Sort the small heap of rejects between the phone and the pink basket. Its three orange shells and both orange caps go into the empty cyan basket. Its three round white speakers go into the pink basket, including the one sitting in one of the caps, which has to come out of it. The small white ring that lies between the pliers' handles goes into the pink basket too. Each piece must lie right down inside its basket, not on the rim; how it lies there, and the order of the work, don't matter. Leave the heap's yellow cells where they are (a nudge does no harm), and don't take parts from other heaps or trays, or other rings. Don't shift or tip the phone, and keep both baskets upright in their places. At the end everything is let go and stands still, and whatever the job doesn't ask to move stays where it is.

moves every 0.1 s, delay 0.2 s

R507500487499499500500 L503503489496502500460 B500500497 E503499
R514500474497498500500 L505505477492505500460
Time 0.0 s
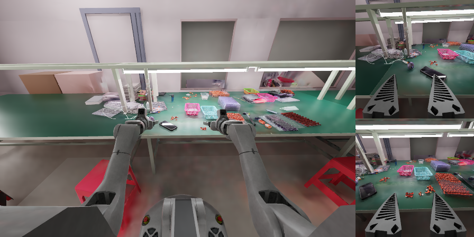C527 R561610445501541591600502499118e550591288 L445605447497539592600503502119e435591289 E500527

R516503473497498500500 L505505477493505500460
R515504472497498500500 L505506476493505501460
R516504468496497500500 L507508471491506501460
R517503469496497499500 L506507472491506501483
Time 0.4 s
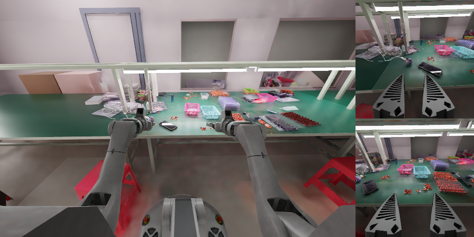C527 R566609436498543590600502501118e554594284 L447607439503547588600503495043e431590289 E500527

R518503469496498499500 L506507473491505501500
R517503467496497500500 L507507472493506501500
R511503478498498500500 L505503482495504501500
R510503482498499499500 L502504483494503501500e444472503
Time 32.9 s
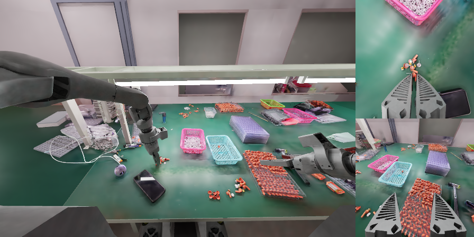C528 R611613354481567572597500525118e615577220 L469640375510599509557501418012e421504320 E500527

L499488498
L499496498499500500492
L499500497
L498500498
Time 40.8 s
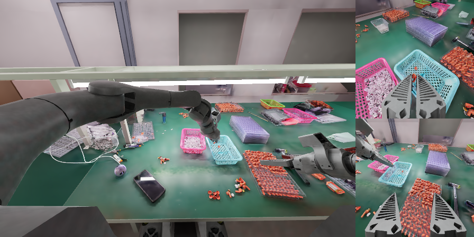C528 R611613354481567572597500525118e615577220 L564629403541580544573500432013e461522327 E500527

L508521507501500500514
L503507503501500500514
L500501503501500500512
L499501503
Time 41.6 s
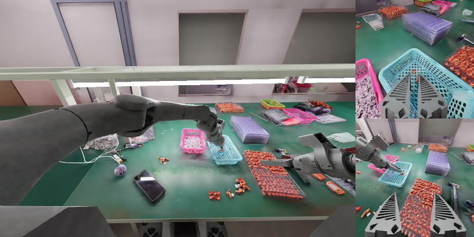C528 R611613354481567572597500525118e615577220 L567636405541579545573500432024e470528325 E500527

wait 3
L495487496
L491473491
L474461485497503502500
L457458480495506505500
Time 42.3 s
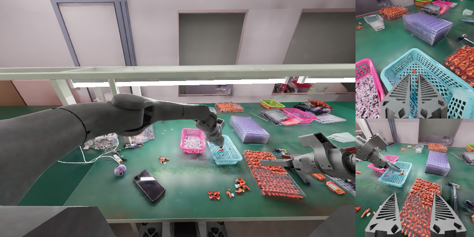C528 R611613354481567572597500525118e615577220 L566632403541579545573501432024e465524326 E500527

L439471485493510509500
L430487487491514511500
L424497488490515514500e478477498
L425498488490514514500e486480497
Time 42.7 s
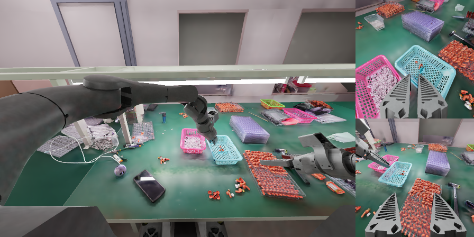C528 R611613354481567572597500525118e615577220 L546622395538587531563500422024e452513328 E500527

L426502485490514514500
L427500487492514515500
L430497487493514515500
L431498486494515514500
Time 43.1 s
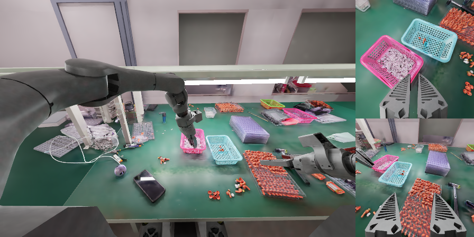C528 R611613354481567572597500525118e615577220 L515624390524596512544501410024e447505326 E500527

L437508488496513511500
L442518489497510509500
L458525491498505505500
L474525493
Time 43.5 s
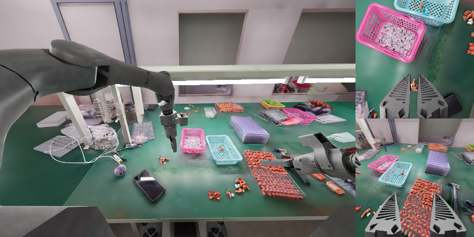C528 R611613354481567572597500525118e615577220 L488629385506600503528501404024e444500325 E500527

L488516496e485511501
L496506497e492506501
L500501496
L499500497
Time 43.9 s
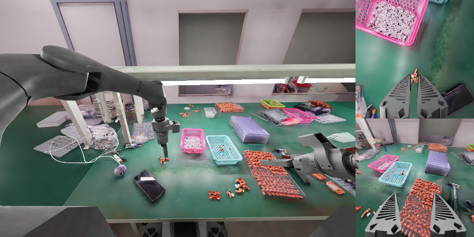C528 R611613354481567572597500525118e615577220 L481635384506600503526501403024e440503325 E500527

L500500497
L500500497
L500500498
hold
hold
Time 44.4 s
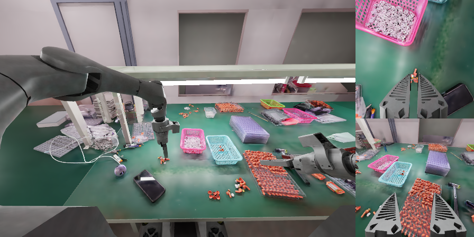C528 R611613354481567572597500525118e615577220 L481635383506600502526501404024e439504325 E500527

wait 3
L500507499
L500513498
L501513500
L501510501
L502509503
L501509503
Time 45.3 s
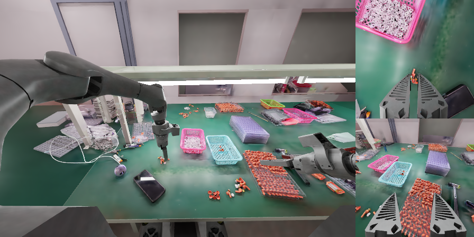C528 R611613354481567572597500525118e615577220 L481640382505600501527500404024e440506326 E500527

L501506503
L500502503
L500500504
L500500504
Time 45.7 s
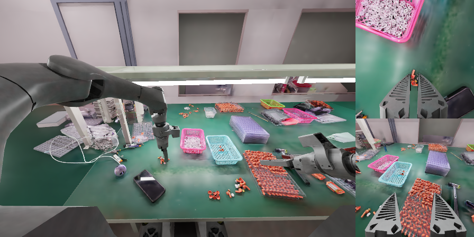C528 R611613354481567572597500525118e615577220 L481642382506600501527499404024e440507326 E500527

L500500504
L500500504
L500500503
L500500502
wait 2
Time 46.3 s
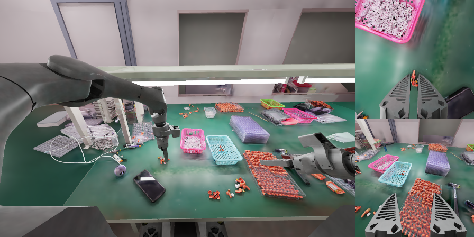C528 R611613354481567572597500525118e615577220 L481642382506600502526500404024e440507326 E500527

hold
L500500500500501500476
L500500500500501500476
L500500499500500500489
L500500499500500500489
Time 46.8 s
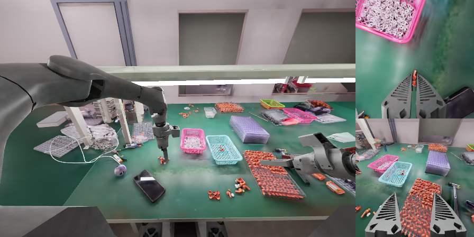C528 R611613354481567572597500525118e615577220 L481642383506600502526501403012e440507326 E500527

L500500499500500500489
L500492499
L500485500
L500480500
L501480499
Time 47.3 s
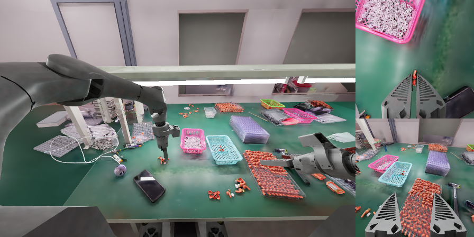C528 R611613354481567572597500525118e615577220 L481640383505600503525501403012e439506326 E500527

L501487499
L501495499
L501499498
L501499497
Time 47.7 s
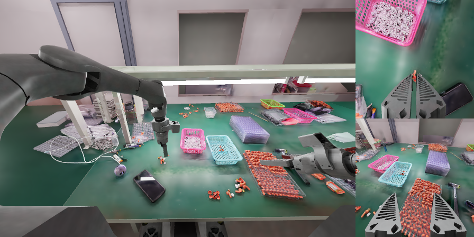C528 R611613354481567572597500525118e615577220 L481635383505600503525501403012e439502325 E500527

L501499498
L501500498
hold
hold
hold
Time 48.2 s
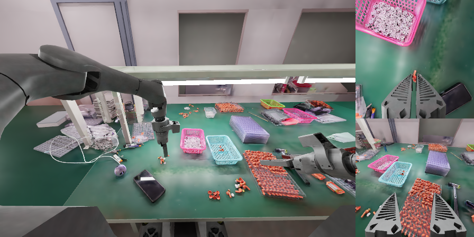C528 R611613354481567572597500525118e615577220 L481634383506600502526501403012e438502325 E500527

hold
L510490501501496496490
L520481503502493492490
L537474507504488488490
L551470509506485486490
L559482508506486488490
L562495507505487490490
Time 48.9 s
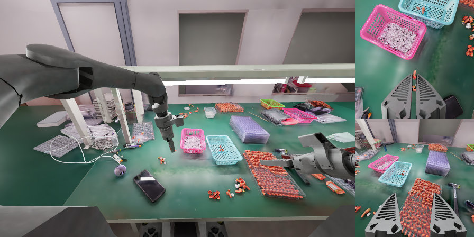C528 R611613354481567572597500525118e615577220 L498623386522597510541501409012e435502324 E500527

L568503507505489490490
L569504508505490491490
L573503509506489490490
L575501509507489490490
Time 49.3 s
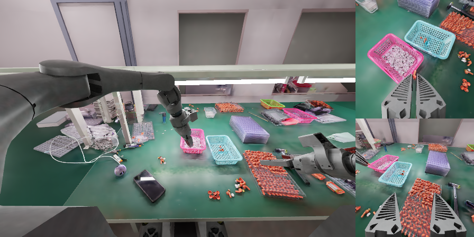C528 R611613354481567572597500525118e615577220 L524620389532592522556501417012e438509326 E500527

L575502508507490491490
L576502509507490491490e538535503
L568519512506492493490e545540499
L557543512504494495490
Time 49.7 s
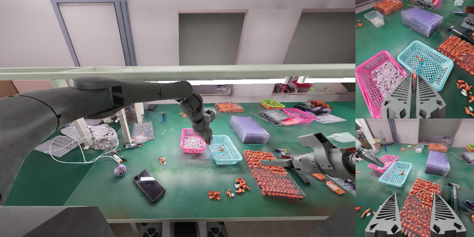C528 R611613354481567572597500525118e615577220 L554618395540584538568501427012e451519328 E500527

L538545511502497497490
L524538508
L509521506500499500514
L505507502501499500511
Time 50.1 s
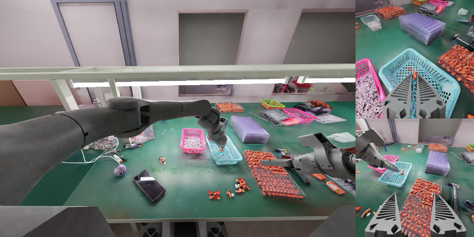C528 R611613354481567572597500525118e615577220 L569634399541581542572500430012e466530326 E500527

L502501501501500500509
L500500502
L500500502
L500500502
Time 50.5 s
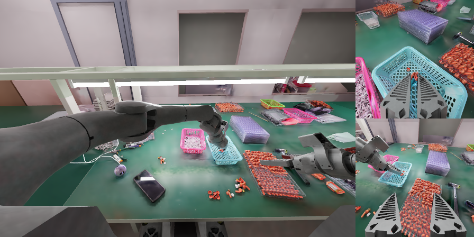C528 R611613354481567572597500525118e615577220 L570636399541581542572500431021e470531325 E500527

L500500502
L500500502
hold
hold
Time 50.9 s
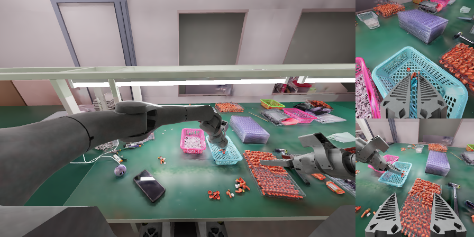C528 R611613354481567572597500525118e615577220 L570636400541581543572501431021e469531325 E500527

hold
L496487496
L492475492
L475463487498498501500
L460459483496495504500
L443473486494492507509
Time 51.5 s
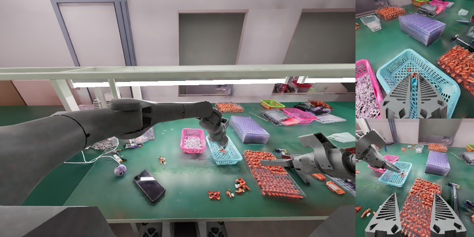C528 R611613354481567572597500525118e615577220 L567628396540581543573500431021e462529327 E500527

L434490488491489508509e465496502
L429500490489487508506e468496501
L429504489489488508500
L429503491489488508500
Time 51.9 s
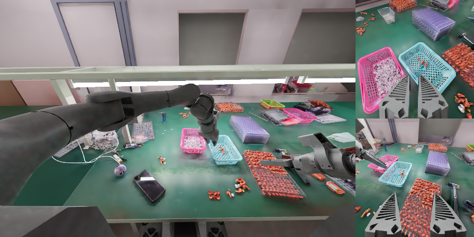C528 R611613354481567572597500525118e615577220 L543621391526589537582499443028e448524328 E500527

L428503491488487508500
L429501492488487507500e481461495
L431493498490486505500
L433492498490486504500
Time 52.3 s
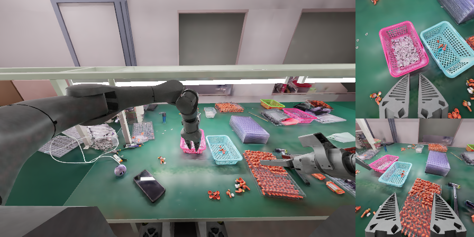C528 R611613354481567572597500525118e615577220 L514625384510597523591500458028e439518327 E500527

L430499495489486505500e485477493
L434510494491490504500
L442518495493493501500
L457526493495496500500
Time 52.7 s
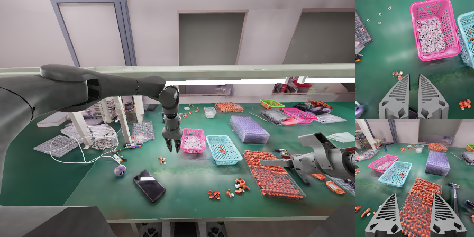C528 R611613354481567572597500525118e615577220 L488626383501599510597501475028e433510325 E500527

L469528494498498501500e491502498
L486517494e499496499
hold
L502497501
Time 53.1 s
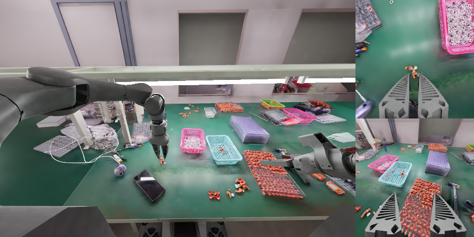C528 R611613354481567572597500525118e615577220 L474636380500600506598501479028e428511324 E500527

hold
hold
hold
hold
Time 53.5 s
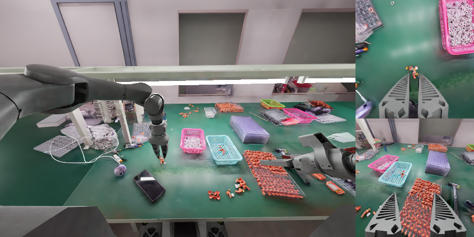C528 R611613354481567572597500525118e615577220 L475635380500600506598501479028e428511324 E500527

L501507500
L501513501
L500514500
L500511500e510496502
L500510500e511494502
L502503505
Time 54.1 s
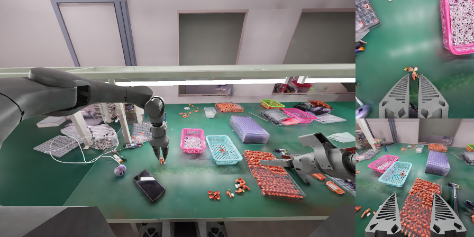C528 R611613354481567572597500525118e615577220 L474641379500600505598501479028e429512325 E500527

L501502503
L499502501
hold
hold
